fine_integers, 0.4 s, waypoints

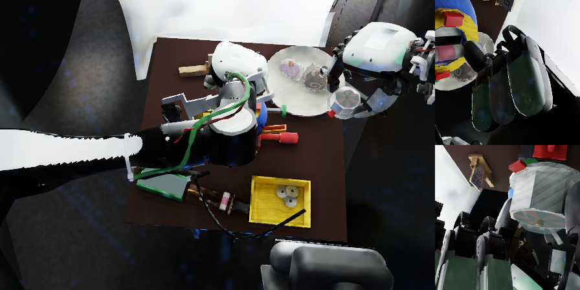R 453 -192 191, -49 52 -70, -74 -67 1, 44, tips 45 106 70, 47 37 75, 21 76 6, 35 74 -10, 48 73 -25. L 440 15 164, 0 -25 -97, 100 -1 0, 34, tips 31 -100 73, 31 -39 76, 20 -73 13, 36 -71 1, 49 -73 -16. Camera 131 19 767, 35 3 -94, 7 -100 0
45346,-19151,19143,-24218,10750,10189,4444,4481,10584,6964,4720,3689,7495,2147,7590,558,3468,7354,-1045,4815,7252,-2499,44010,1499,16379,20955,20759,-2673,3380,3123,-9986,7328,3144,-3949,7603,1993,-7306,1335,3577,-7148,129,4897,-7282,-1582

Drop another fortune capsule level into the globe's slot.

45353,-19176,19129,-24220,10758,10187,2358,4482,10597,6962,4720,3686,7496,2146,7590,557,3465,7354,-1048,4815,7252,-2499,44637,902,16294,20913,20707,-2679,1980,3123,-9990,7328,3143,-3942,7605,1995,-7306,1337,3578,-7148,131,4897,-7282,-1582
